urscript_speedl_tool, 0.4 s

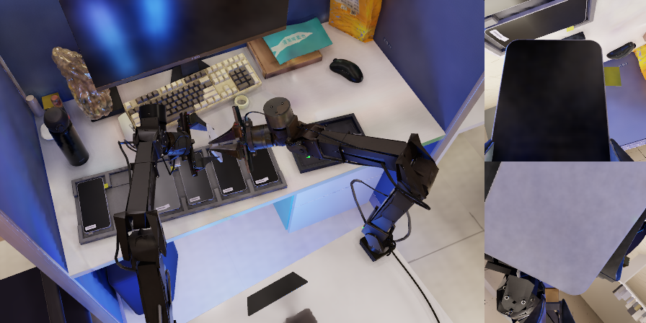R -77 947 616, -97 24 -4, 21 75 -62, 11. L -84 1026 673, 77 54 35, -18 -33 93, 76. Camera 1209, -1 86 52, 100 1 0

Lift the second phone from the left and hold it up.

speedl(in_tool([0.002, 0.001, 0.008, 0.00, 0.00, 0.00]), a=5) # right
rq_move(255) # right
speedl(in_tool([0.000, 0.000, 0.000, 0.00, 0.00, 0.00]), a=5) # left
rq_move(75) # left
